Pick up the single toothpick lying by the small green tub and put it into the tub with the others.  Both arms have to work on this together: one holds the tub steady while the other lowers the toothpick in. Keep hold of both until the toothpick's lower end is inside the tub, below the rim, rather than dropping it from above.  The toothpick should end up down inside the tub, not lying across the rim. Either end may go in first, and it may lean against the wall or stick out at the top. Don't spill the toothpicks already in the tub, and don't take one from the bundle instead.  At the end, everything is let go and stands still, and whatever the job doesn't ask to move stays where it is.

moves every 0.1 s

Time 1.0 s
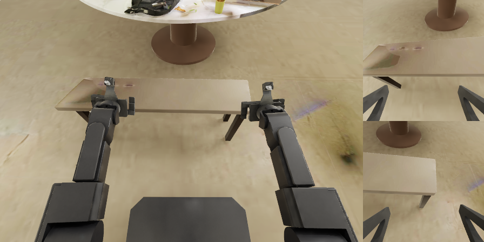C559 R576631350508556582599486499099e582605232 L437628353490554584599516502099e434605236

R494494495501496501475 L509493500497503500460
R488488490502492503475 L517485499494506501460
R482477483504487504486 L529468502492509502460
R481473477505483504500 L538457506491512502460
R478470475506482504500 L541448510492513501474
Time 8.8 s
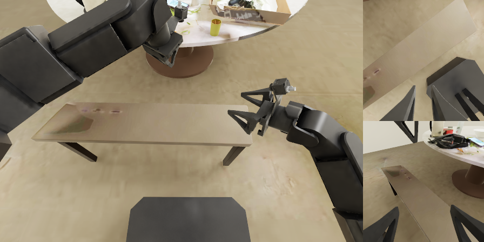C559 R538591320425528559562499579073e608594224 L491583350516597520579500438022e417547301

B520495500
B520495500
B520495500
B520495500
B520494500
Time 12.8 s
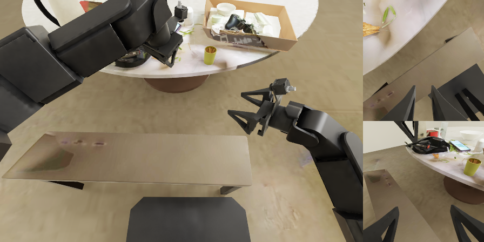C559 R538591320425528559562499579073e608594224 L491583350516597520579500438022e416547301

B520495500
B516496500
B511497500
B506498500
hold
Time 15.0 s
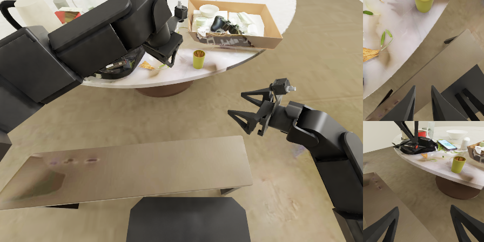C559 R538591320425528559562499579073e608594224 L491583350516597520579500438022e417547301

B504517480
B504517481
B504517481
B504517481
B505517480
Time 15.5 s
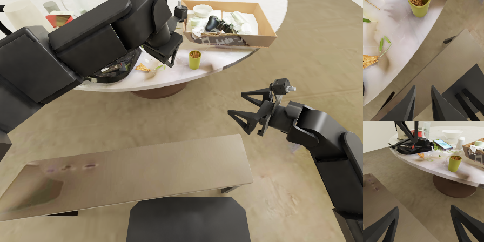C559 R538591320425528559562499579073e608594224 L491583350516597520579500438022e417547301

B505517480
B505517480
B505517480
B504517480
B504517480
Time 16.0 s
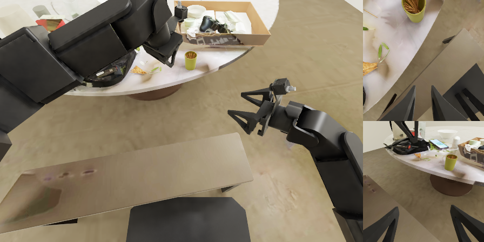C559 R538591320425528559562499579073e608594224 L491583350516597520579500438022e417547301

B504517480
B504517481
B504517480
B504517480
B504517480
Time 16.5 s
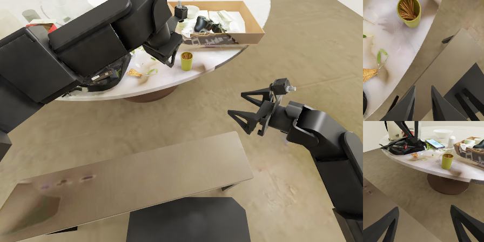C559 R538591320425528559562499579073e608594224 L491583350516597520579500438022e417547301

B505517480
B505517480
B505517481
B504517481
B507515486
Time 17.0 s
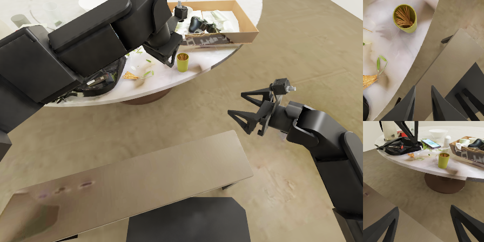C559 R538591320425528559562499579073e608594225 L491583350516597520579500438022e416547301

B510514491
B513513496
B516512499
B517512500
B517512500
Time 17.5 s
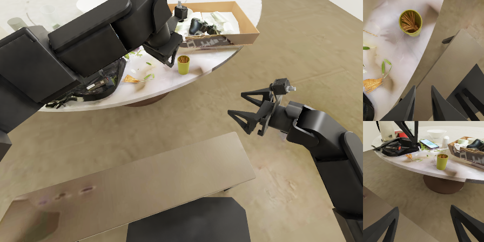C559 R538591320425528559562499579073e608594224 L491583350516597520579500438022e417547301

B517512500
B516512500
B516511500
B516511500
B516511500
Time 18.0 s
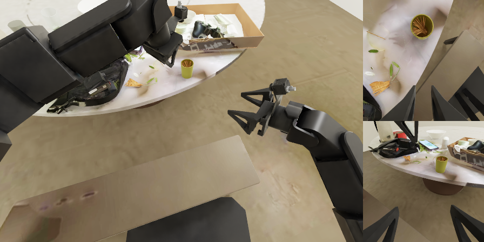C559 R538591320425528559562499579073e608594224 L491583350516597520579500438022e417547301

B517511500
B517512500
B517512500
B517512499
B516512500
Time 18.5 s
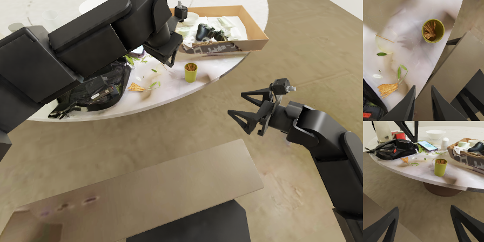C559 R538591320425528559562499579073e608594224 L491583350516597520579500438022e417547301

B516512500
B516512500
B516512500
B517511500
B517511500
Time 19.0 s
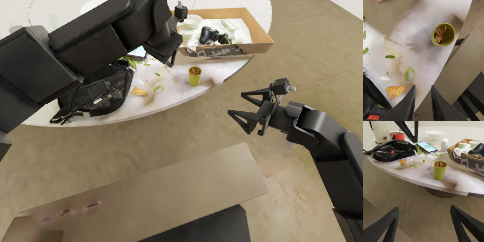C559 R538591320425528559562499579073e608594224 L491583350516597520579500438022e417547301

B517511500
B516512500
B516512500
B516512500
B516512500
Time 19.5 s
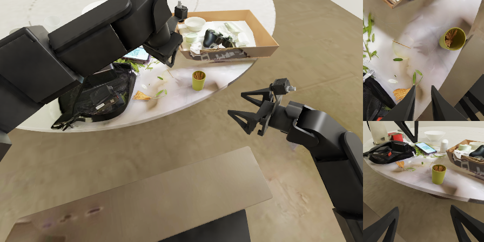C559 R538591320425528559562499579073e608594224 L491583350516597520579500438022e417547301

B517511500
B517511500
B517511500
B517512500
B512509500
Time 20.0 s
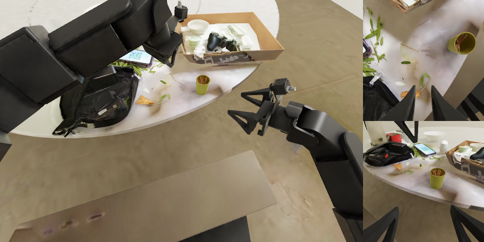C559 R538591320425528559562499579073e608594224 L491583350516597520579500438022e417547301

B508507500
B504504500
hold
hold
hold
R499501502 L500503503499495500500
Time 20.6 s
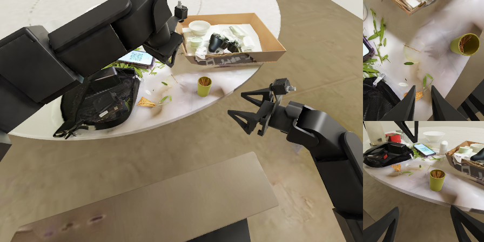C559 R538591320425528559562499579073e607594225 L491582350516597520580499440022e417546301

R497503505 L500505507498491500500
R495505509 L501508512496487501500e511489510
R493508513 L500511515495484501500e514485512
R491509515 L498510519496483503500
R490508514 L499511518496482501500
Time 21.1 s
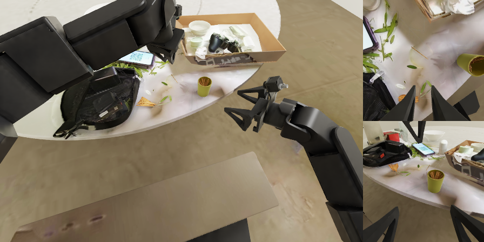C559 R536593324425528559562499579074e606595228 L492586356511598518593497462022e423543305

R491509514 L501513516495483501500
R491509514 L499513516495483501500e519487511
R490509514 L498514517495482501500e519484512
R490509514 L494510519497482504500
R491509514 L498513516496481502500
